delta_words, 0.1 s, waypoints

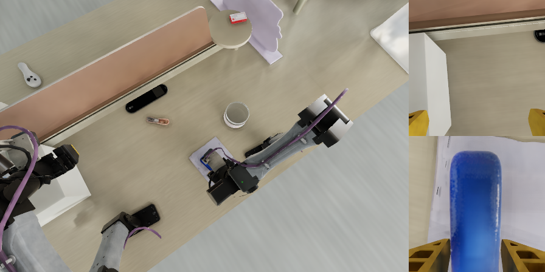R 48 762 63, -34 90 27, 69 4 72, 38. L -423 540 74, -26 83 49, 88 0 47, 78. Camera 800, 1 97 25, 100 -1 0

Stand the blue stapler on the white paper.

R right 10 down 17 away 13 tipaway 4 tipright 1 close 6 L near 1 tipaway 0 open 1
